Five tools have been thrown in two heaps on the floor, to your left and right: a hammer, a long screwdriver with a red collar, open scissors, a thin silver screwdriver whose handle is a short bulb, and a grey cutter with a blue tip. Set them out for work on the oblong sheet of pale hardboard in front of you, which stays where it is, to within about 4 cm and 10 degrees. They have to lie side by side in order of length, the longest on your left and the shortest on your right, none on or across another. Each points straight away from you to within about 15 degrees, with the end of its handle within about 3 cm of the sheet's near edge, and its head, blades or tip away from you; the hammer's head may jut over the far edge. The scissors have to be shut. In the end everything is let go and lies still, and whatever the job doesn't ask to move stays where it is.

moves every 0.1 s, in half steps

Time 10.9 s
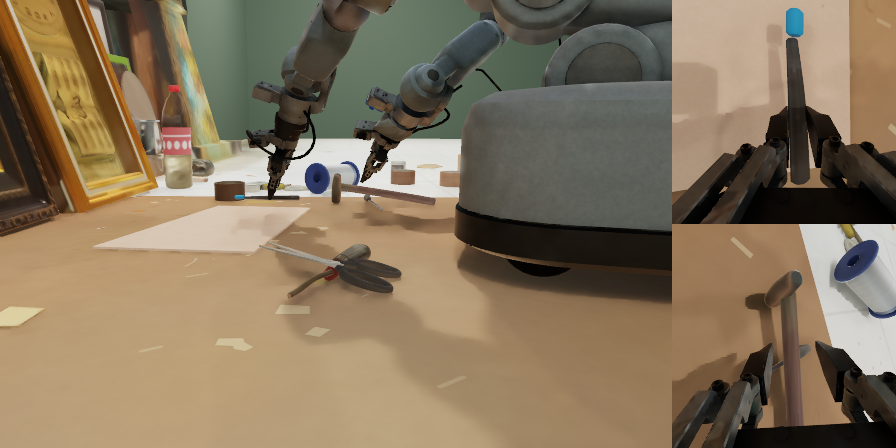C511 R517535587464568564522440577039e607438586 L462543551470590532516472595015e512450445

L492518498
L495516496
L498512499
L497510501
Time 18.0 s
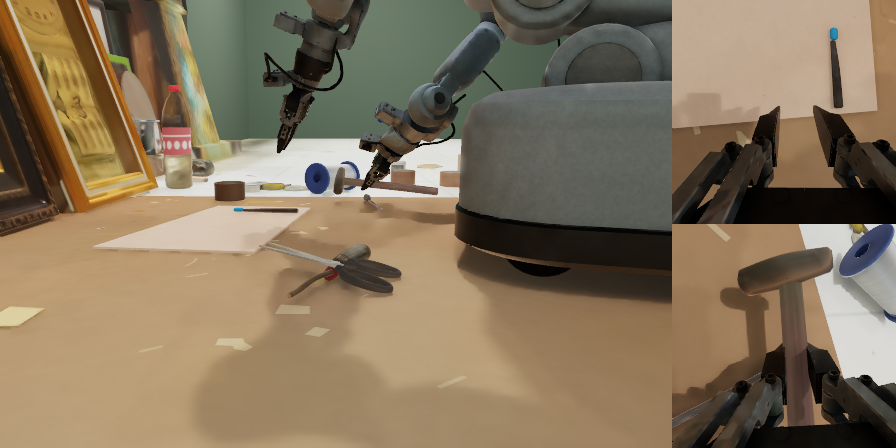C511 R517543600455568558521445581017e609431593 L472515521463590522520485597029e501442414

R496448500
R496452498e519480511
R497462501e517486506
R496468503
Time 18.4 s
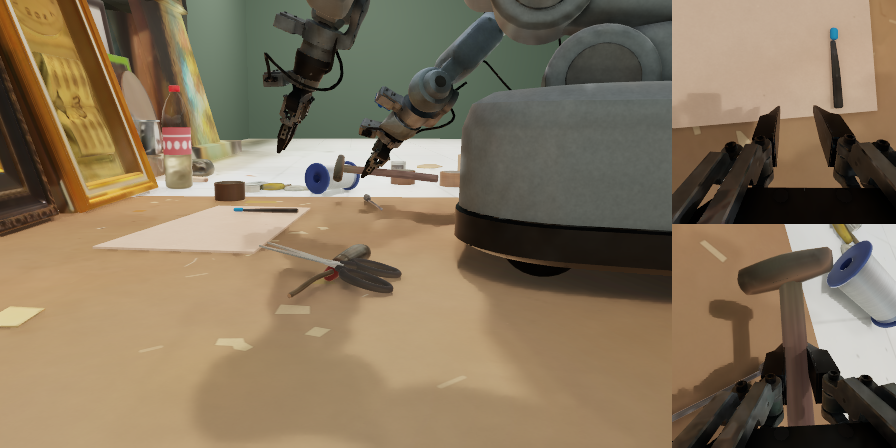C511 R517535599455568557521446581017e611427595 L472515521463590522520485597029e501442414

R498480504
R497490501
R499496502
R498496504
R498496504
R498496504
R498496504
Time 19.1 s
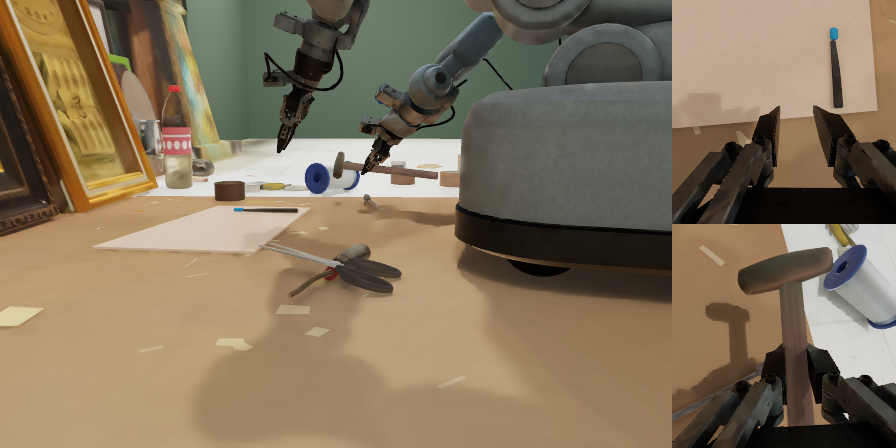C511 R517534600455568557521445581017e612427595 L472515521463590522520485597029e501442414

R499496502
hold
hold
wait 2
R486500487497500501490 L507502481498500499525
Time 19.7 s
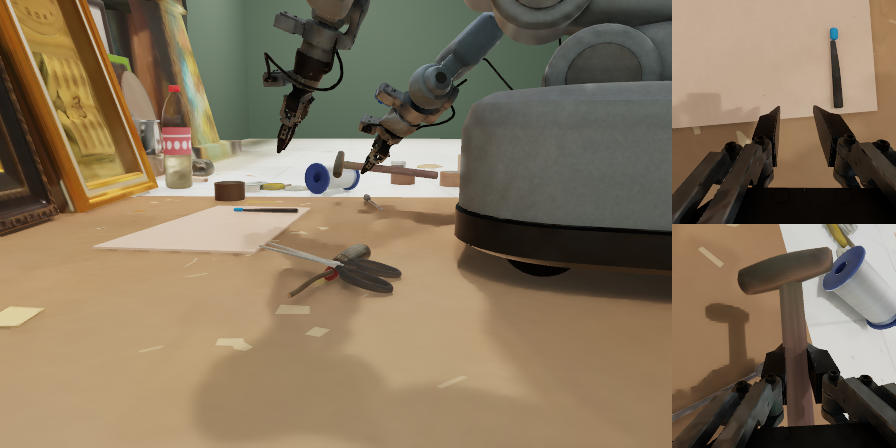C511 R516533599454568558521445581017e612427595 L472515521463590522520485597033e502442413

R473500472493500501490 L515506463497500501525
R458500454488500501490 L522510444496500503517
R450500446486498502490 L528510436497500501505
R447500444485498504490 L530510432
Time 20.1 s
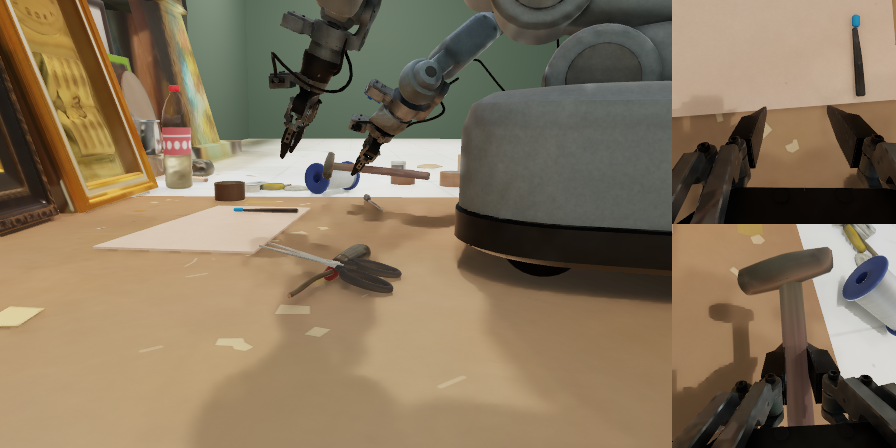C511 R509534591454572552521452585017e609430593 L476517509462590520520487597054e504440404

R448500447486500502490 L528508436497500501500
R447500444486500502490 L531508435
R448498442487500505490 L531508435497502501500
R449498443486500502490 L530510432
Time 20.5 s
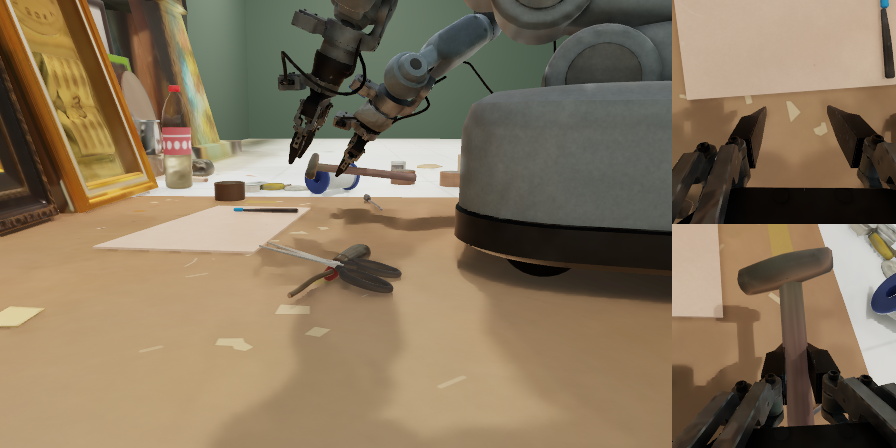C511 R499534580453576545522460589017e604436590 L482518496461590519521489597054e507437392

R449502443486498502490 L531510435497500501500
R445498448485498504490 L529510434495500502500
R450500448486500502490 L531510435
R450500448486500502490 L529510434e533476445
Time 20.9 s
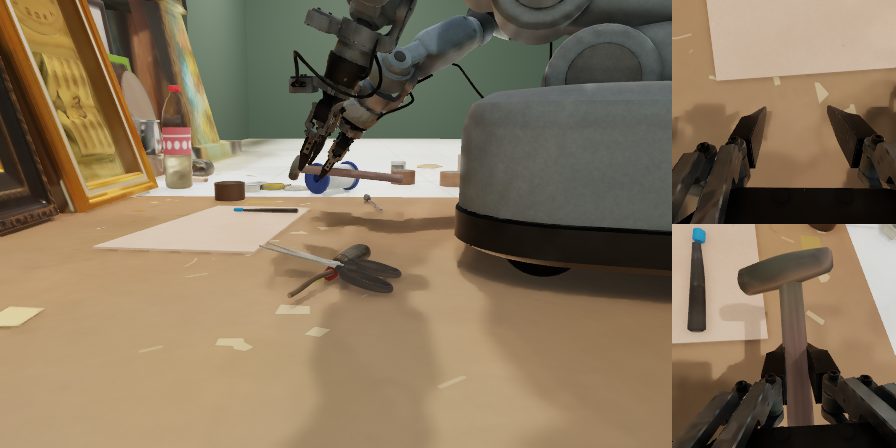C511 R490534569451579537521470593017e599440586 L487520482459590517522492597054e511432382

R449500443486500502490e453516491 L530510432497500501500e534476447
R449500445487498500490e450512494 L530510432496500503500
R446498446488498503490 L529510434
R448500442486498502490 L532510431496500500500
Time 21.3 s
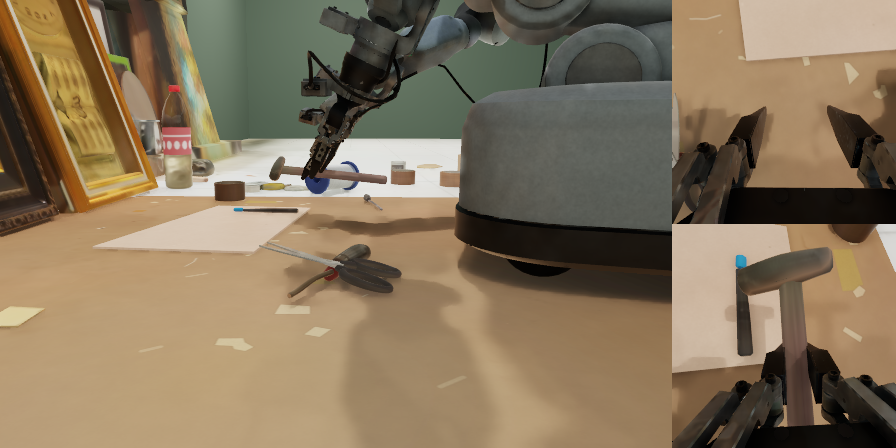C511 R480534559450582529521479595017e591443583 L492522468458589515522494597054e517425371

R452504442487498500490 L530510432
R449500445486498502490 L531510435497502501500
R449500445486500502490e449506491 L529510430
R449500445486500502490e446504492 L531512430496500500500
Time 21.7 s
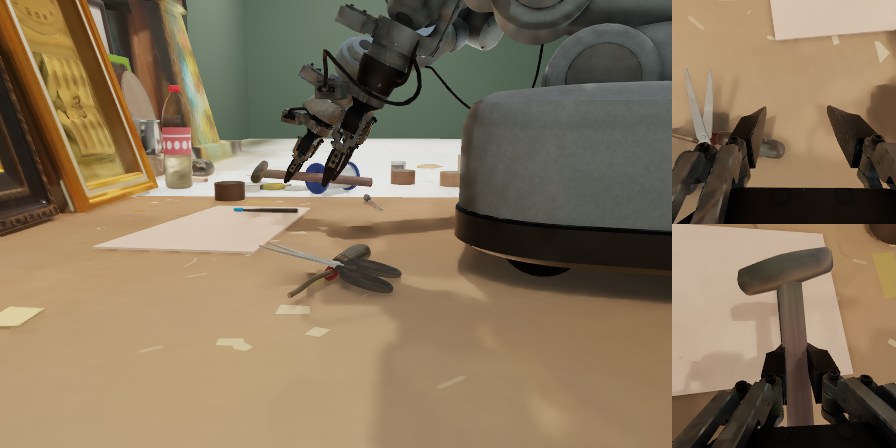C511 R471534548449584521521488597017e583446580 L498524455457589514523496597054e520417363

R445496443488496503490 L528512431e524464467
R450500441486498502490 L529510434496500500500e526462468
R452502442485498499490 L527510429
R449500443485498499490e450502485 L527510433497500501500
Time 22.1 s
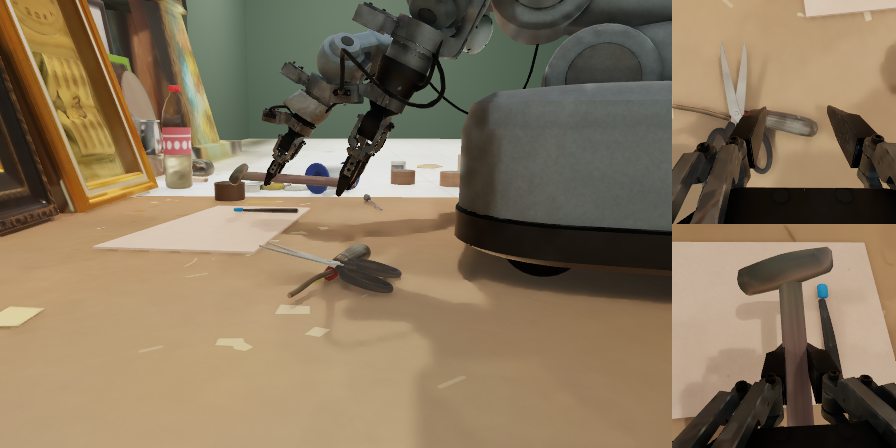C511 R461534537449585512520498598017e575448576 L503526442456589512523498597054e524410357

R446496446486498502490e447500486 L529514430
R447496444488498503490 L526518435496500500500
R450500441486498502490 L521518437495500502500
R451500439484498501490 L517518450
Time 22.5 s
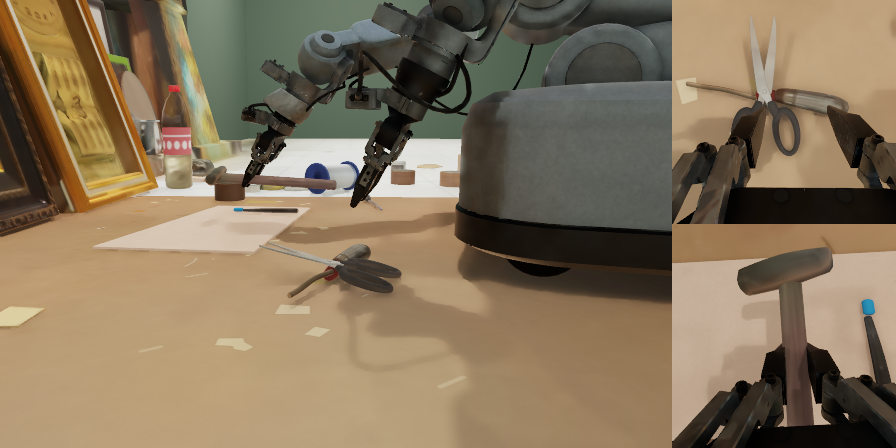C511 R451534526448585504519508598017e566449572 L508528430455589511523499597054e526404354

R449500445487498500490 L515520454496500500500
R447498444487498500490e445492481 L512520461
R448498442486498502490e443490484 L511522463
R449496445488498503490 L508524468497500501500
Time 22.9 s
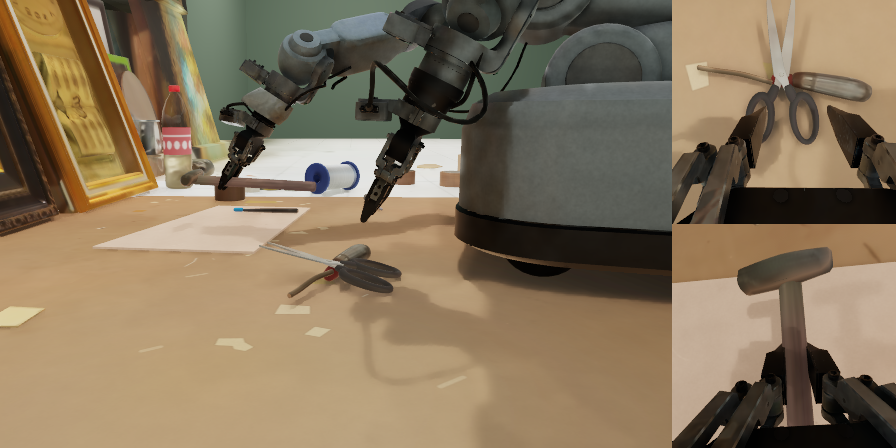C511 R441534516447585495518517597017e556448567 L510532424455589510523501597054e526402353

R452500442487498500490 L504524473
R450500441484498501490 L502520486
R449500443484498501490 L502518490
R450506446487498500490e445484472 L501516494
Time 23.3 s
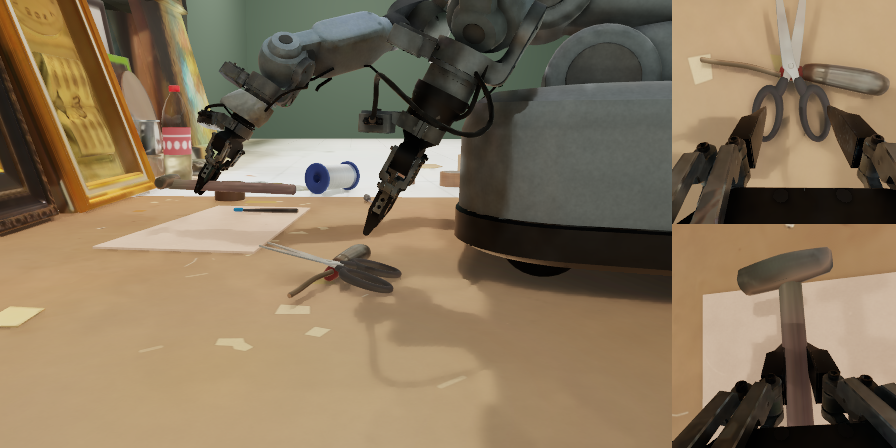C511 R432535505447583486517527595017e548448560 L511536421455589510524501597054e527403354

R449508443487498500490e441480470 L501516494
R453512454490496502490 L499516497
R463516461490498502490 L499518497
R474520470493500501490 L499512497
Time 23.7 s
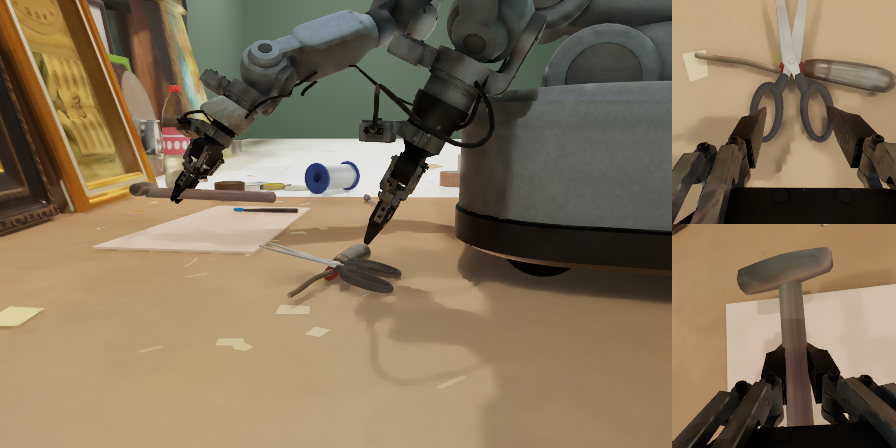C511 R424538497446582479516534593017e539445554 L511538421455589510524501597054e527405354

R478520472494498499490 L497504496
R481524475e467486476
R483526483496500500490e471486477
R492518489
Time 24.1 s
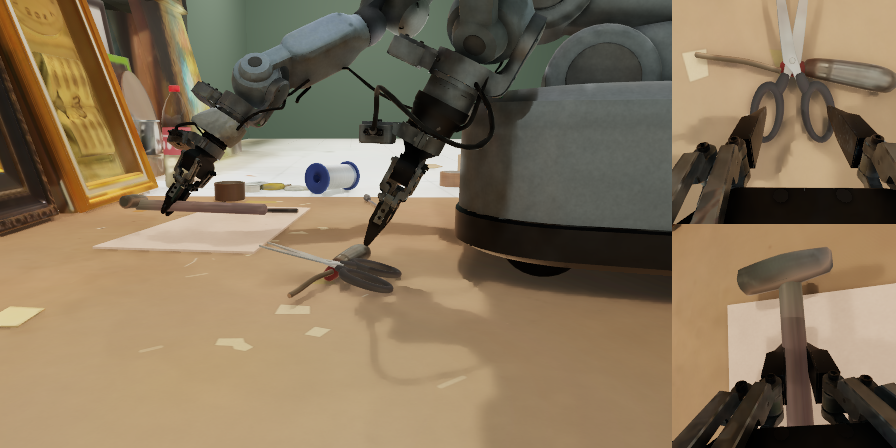C511 R421543493446581477516536592017e535443549 L511539421455589510524501597054e527405354

R497514492
R496512489
R496510489
R497510492
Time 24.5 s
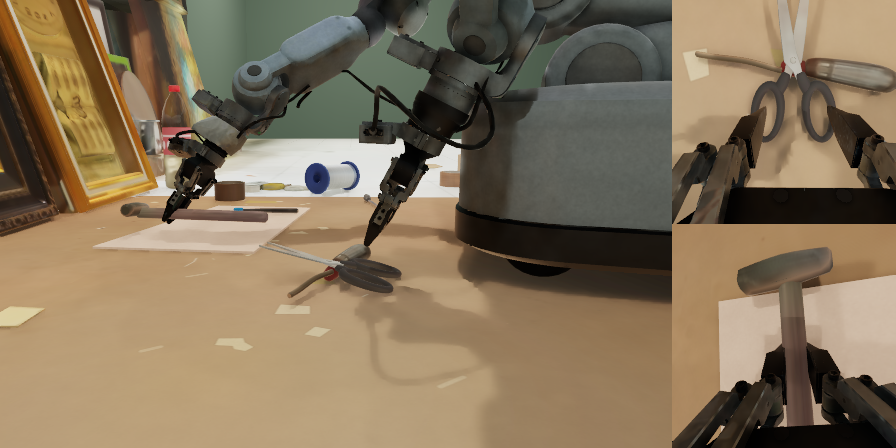C511 R421547494446581477516536592017e534443547 L511539421455589510524501597054e527405354

R495508491
R496508489e479486497
R496508489
R494508493
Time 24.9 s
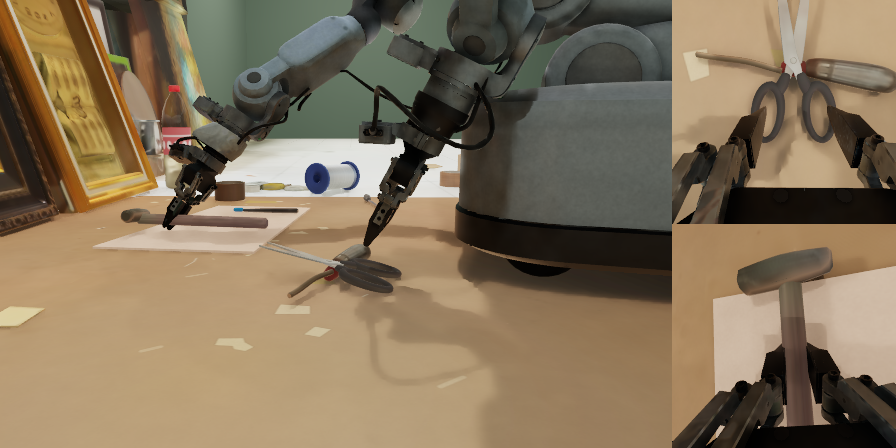C511 R421550493446581476517538591017e530440547 L511539421455589510524502597054e527405354

R494502493502496501514
R494496495502496501513
R493494490499498502511
R500500491
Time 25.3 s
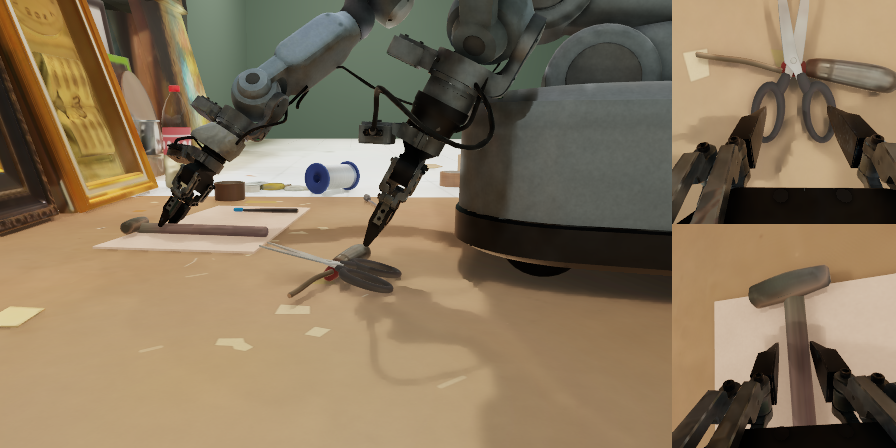C511 R420549493446581477515537592029e527437548 L511539421455589510524502597054e527405354

R503502493
R501500494
R500500496
hold
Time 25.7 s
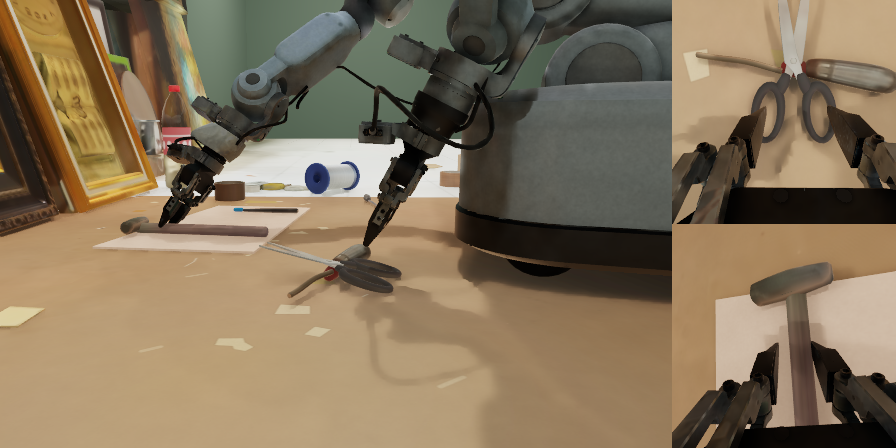C511 R420549493446581476515537592029e527437548 L511539421455589510523502597054e527406355

hold
hold
R504492500 L500516500497502501500
R508482502 L498530499
R511470505 L499540497
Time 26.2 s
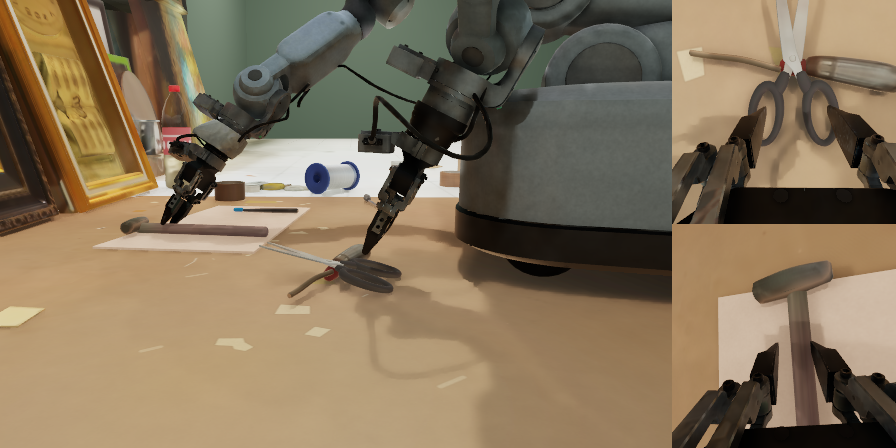C511 R422547493446581476515537592029e528437552 L511543421454589509524503597054e528409356

R512462508 L500546496
R517458510500492500500 L500542496
R521456512503486499500 L500536496
R520456523505480498500 L499520497498502499460
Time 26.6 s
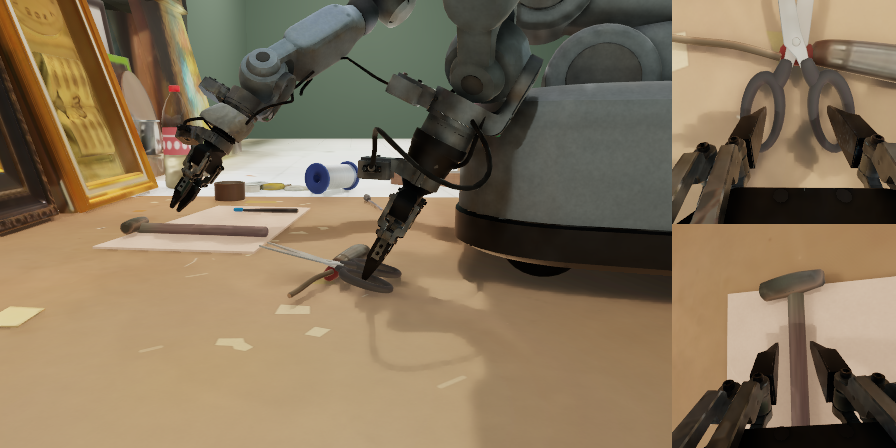C511 R426540495449582474509536593029e530434562 L511550420455589509524503597049e529414358

R522456524505474498500 L501508498501502498460
R521458530505472498500 L500502500501500498460
R522460533505470498500 L500500496500500500475
R520460532507470499500 L500500496500500500477
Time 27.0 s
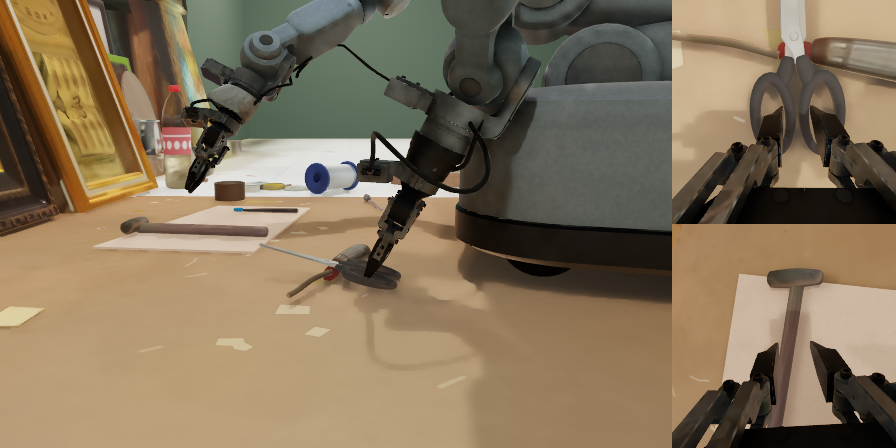C511 R431532501457584467490532594029e529427574 L511551421455589509525502597024e528414358

R521460534507470499500 L500500496500500500477
R523460531507470499500 L501496498500500500477
R523460535509470500500 L501490498
R522460533506470501500 L502470501
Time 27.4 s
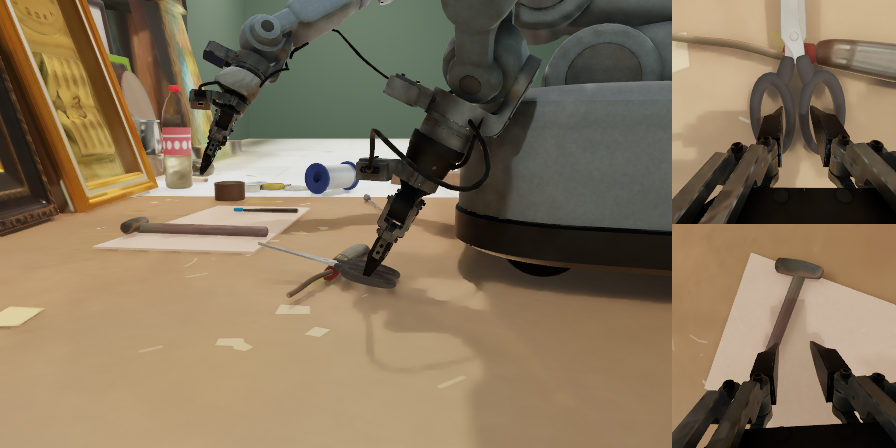C511 R436524507466586462469528591029e528417582 L510549420455589509524503597024e528412357

R521462534506470501500e479426536 L503452504
R523464535509470500500e475420530 L505440509
R522464537511470501500 L507438510
R519472531506478501500 L505448509
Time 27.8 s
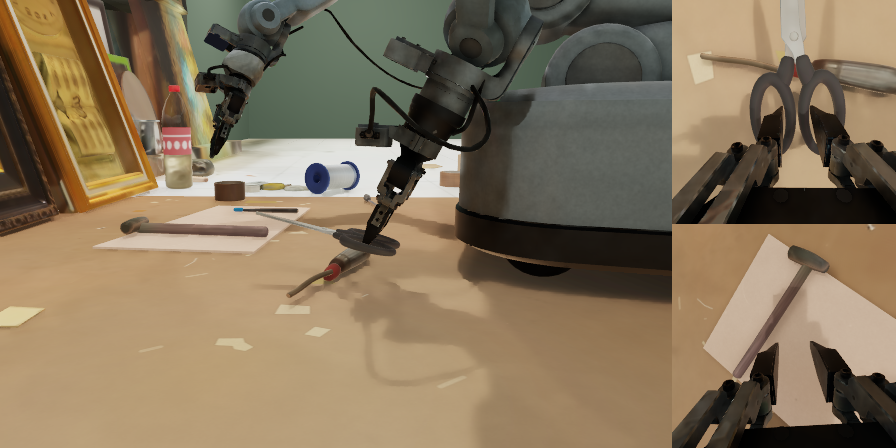C511 R441517512474588460451524584029e525405588 L510538419455589509524503597024e527405354

R515480525504484500500 L506460507
R508490515504490500500e485462504 L506478507
R501496507e487472500 L504492506
L505498504
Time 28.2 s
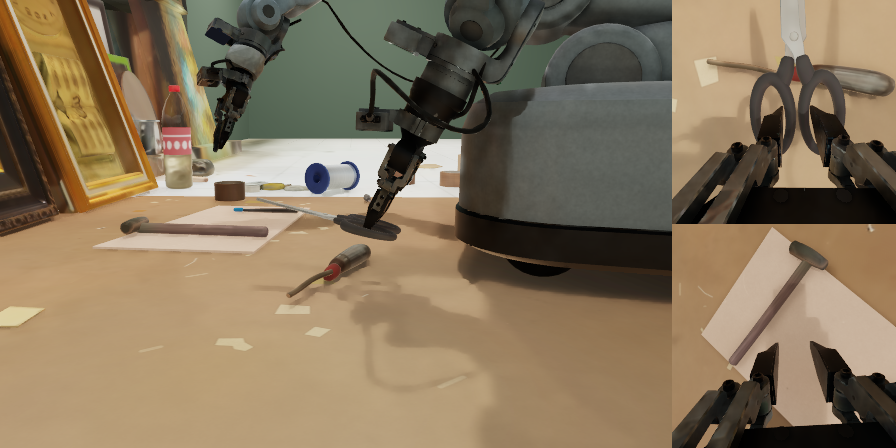C511 R442515515477589460446522581029e523399589 L510535420455589509524503597024e527402353

L503498504
L503498504
L503498504
hold
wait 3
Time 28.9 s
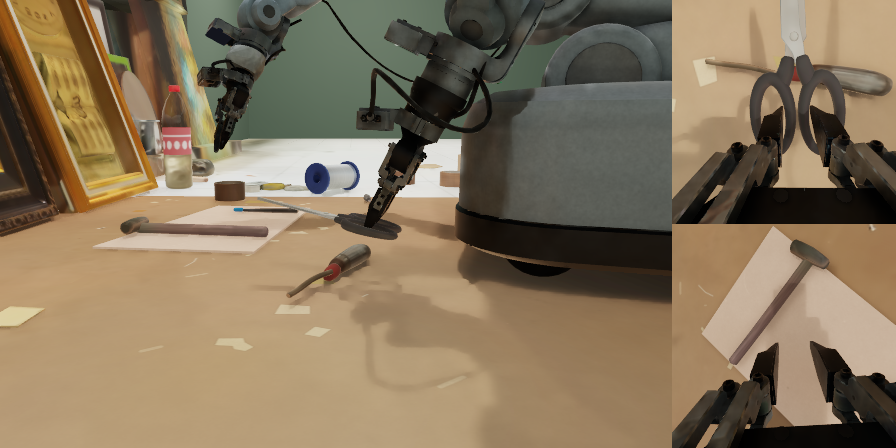C511 R442515515477589460446522581029e523399590 L510534420455589509524502597024e527402354

R513502515500494500511 L494500517
R526506530502488501511 L486500535499500497490
R538510551504486500508 L471500562
R547510555504482500500e509460524 L461498570501498498490
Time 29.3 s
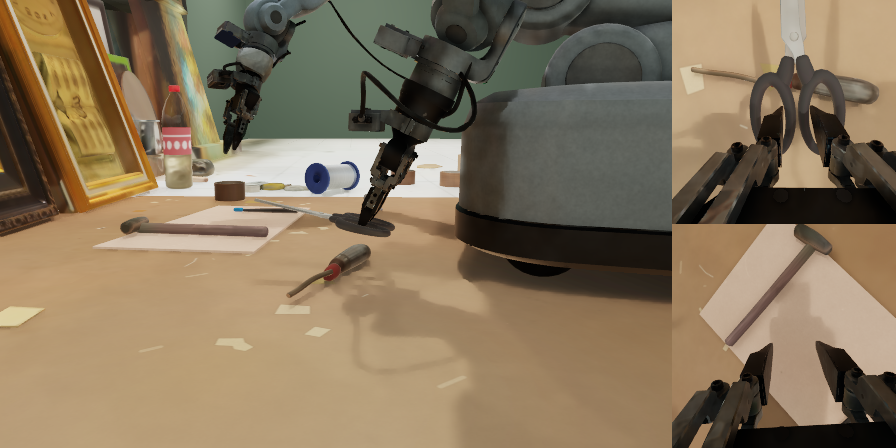C511 R448516521480589459439521576040e525396593 L508535427457590508525503597024e526407356

R551510557506480501500e508458521 L462498573502498496490
R551512561508478502500 L459496573502498496490
R551512557506480501500 L461496574
R551512557504480500500 L460496576501498498490
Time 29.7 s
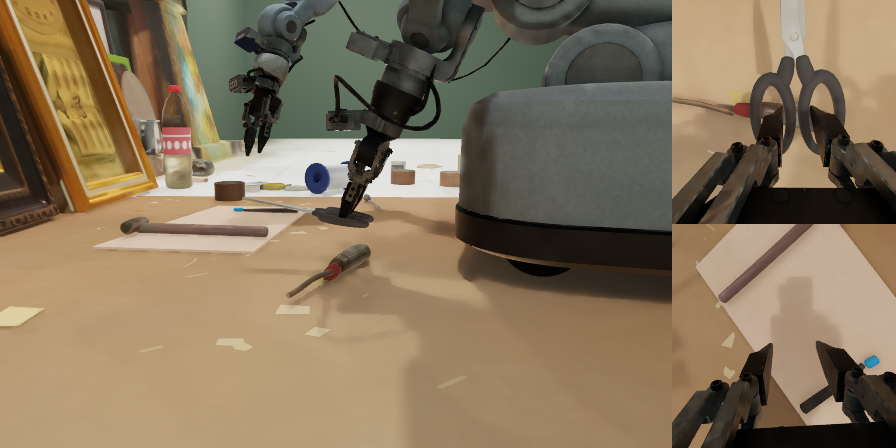C511 R458518532486590460427518566040e528390597 L502535441460592507524503597024e524416361

R549510556504480500500 L462498571
R548510558506482501500 L457498568501498498490e496548536
R549510556505480503500 L460500565e497548539
R551510555504480502500 L458498566501496498490
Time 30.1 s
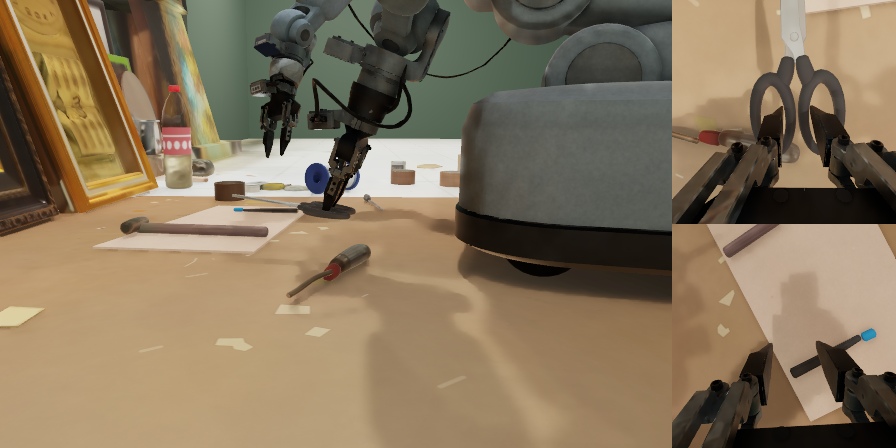C511 R468520543490592461417514555040e532386601 L496535455463593507523502597024e522425369

R551512557504482500500 L462500566500496496490
R551510557505480503500 L457498568
R549510556505480503500 L458500566501498498490
R551510557504482500500 L460500565499498497490
